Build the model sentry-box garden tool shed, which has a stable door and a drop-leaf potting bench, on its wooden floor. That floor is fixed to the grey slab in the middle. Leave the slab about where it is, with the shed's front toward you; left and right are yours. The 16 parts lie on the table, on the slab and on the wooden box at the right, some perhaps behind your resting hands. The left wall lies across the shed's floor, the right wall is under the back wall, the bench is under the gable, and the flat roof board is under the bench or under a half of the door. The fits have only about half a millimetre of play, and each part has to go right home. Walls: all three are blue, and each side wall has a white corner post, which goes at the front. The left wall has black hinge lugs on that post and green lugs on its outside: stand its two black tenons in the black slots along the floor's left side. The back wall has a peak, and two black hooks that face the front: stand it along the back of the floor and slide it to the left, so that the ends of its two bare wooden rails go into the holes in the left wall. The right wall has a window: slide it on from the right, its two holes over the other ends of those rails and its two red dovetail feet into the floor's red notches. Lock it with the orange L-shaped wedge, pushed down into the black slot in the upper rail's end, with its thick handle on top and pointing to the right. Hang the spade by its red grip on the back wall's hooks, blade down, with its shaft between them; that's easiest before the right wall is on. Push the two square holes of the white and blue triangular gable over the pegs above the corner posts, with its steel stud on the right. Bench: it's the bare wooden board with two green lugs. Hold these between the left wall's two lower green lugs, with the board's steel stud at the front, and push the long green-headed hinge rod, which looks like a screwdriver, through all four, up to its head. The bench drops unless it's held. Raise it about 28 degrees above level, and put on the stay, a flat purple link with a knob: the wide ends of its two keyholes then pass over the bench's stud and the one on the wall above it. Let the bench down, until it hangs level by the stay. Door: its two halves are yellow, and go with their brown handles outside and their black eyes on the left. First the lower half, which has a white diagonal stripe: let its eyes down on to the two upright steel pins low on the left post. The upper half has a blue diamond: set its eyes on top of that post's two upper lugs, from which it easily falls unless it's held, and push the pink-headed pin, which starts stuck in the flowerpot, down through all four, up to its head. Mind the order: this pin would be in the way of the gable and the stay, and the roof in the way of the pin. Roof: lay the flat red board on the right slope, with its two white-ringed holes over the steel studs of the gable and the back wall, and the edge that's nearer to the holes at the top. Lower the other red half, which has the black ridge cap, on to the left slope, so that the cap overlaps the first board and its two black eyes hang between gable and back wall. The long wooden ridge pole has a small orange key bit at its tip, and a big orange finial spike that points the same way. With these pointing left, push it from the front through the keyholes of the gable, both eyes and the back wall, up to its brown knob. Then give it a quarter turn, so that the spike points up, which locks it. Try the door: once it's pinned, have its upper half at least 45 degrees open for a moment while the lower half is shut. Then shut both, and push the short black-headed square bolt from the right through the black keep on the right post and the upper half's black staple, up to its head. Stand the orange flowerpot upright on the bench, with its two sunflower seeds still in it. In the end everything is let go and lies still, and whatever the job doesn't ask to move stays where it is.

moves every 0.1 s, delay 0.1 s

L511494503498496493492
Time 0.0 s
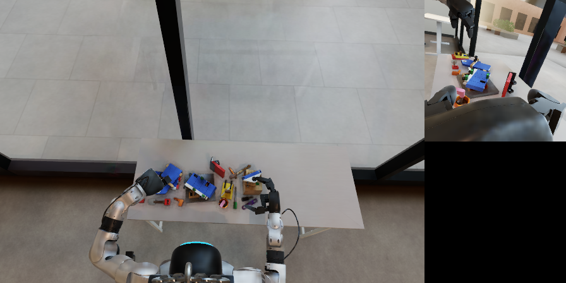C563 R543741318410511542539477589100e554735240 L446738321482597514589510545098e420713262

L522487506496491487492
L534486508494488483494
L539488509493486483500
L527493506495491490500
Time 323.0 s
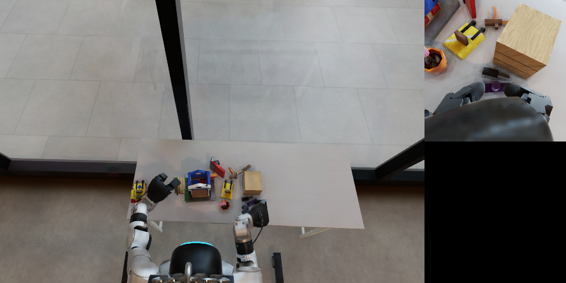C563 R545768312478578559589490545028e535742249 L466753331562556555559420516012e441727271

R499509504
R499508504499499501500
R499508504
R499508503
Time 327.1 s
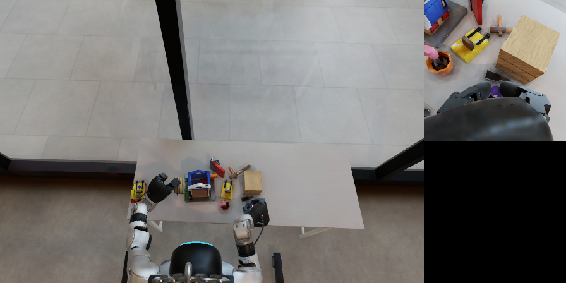C563 R543763311474575561585487552011e538741247 L466753331562556555559420516012e441727271

R478481490517482497493
R478482491517482497493
R479484491516482496493
R480484491516482496493
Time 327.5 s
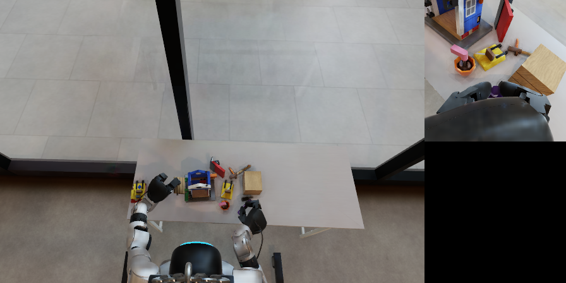C563 R536758307463564567571473565011e543740236 L466753331562556555559420516012e441727271

R481485491515482495493
R481486491515482495493
R482487491514481494493
R482489491514481494493
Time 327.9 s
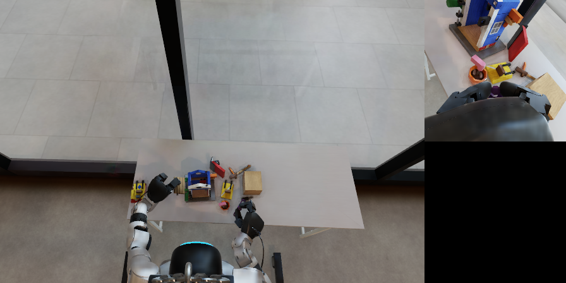C563 R530753304452556567553458573011e549736231 L466753331562556555559420516012e441727271

R483491491512482493493
R483492491512482492493
R485493492511482491493
R485494492511482491493
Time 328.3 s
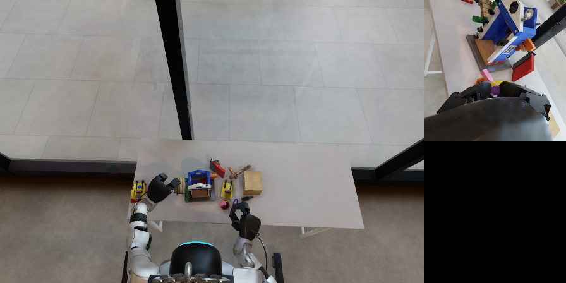C563 R524750301441551563532443576011e555732230 L466753331562556555559420516012e441727271

R485495492510483491493
R485495492510483490493
R485495493510483489493
R485496494510483488493
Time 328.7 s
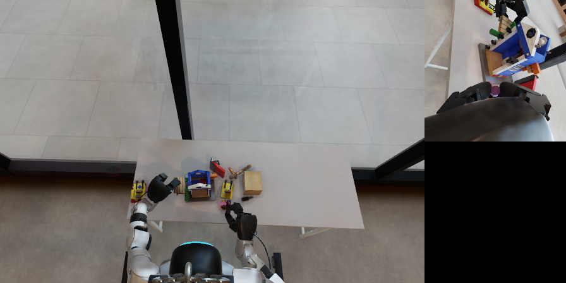C563 R518747299434551556508432572011e560729232 L466753331562556555559420516012e441727271

R485497494510483487493
R486498494509483487493
R486498495508484486493
R487499495508484486493
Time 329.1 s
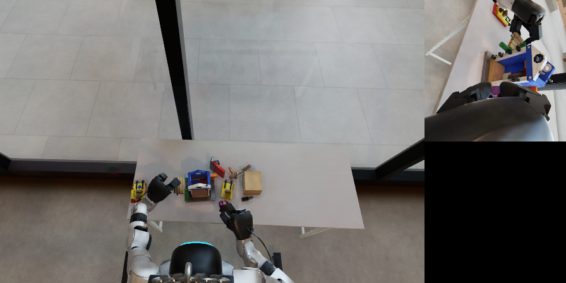C563 R513745298431554548483424563011e562727236 L466753331562556555559420516012e441727271

R492500497505490490493
R493500497505491491493
R493501498505492491493
R492500498506491490493
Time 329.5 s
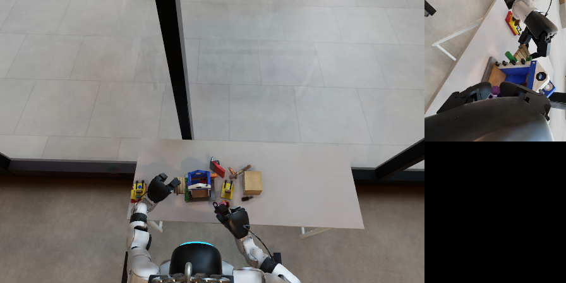C563 R509744297432560542466423554011e564725240 L466753331562556555559420516012e441727271

R496501498503495493493
R497501499503495493493
R496500500504494493493
R493499500505493491493
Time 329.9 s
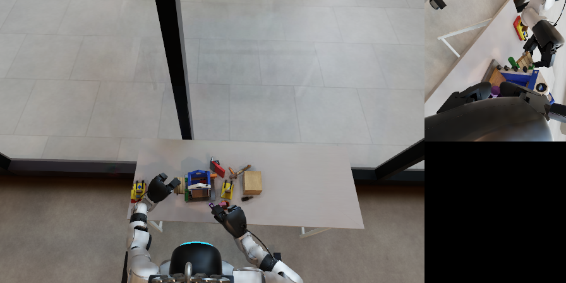C563 R507744297434564539454424547011e565725242 L466753331562556555559420516012e441727271

R494500499504494492493
R498500499503497495493
hold
hold
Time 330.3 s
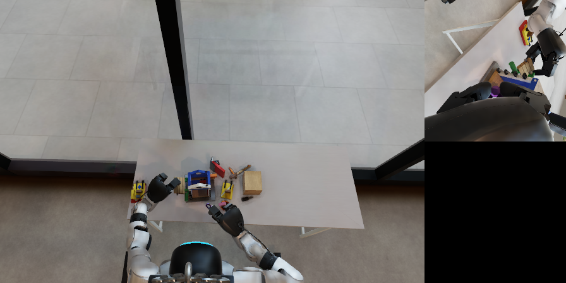C563 R505744297436567537446426540011e565724244 L466753331562556555559420516012e441727271

hold
R496499500503496494493
R491499500506491488493
R487499500509488484493
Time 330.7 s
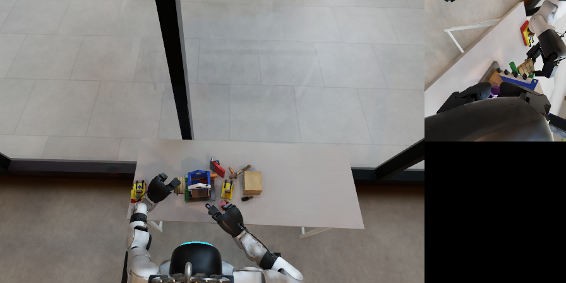C563 R504744297438569537442428537011e565724245 L466753331562556555559420516012e441727271

R486500499509488483493
R486501499509488482493
R486501500508489482493
R486502500509490482493
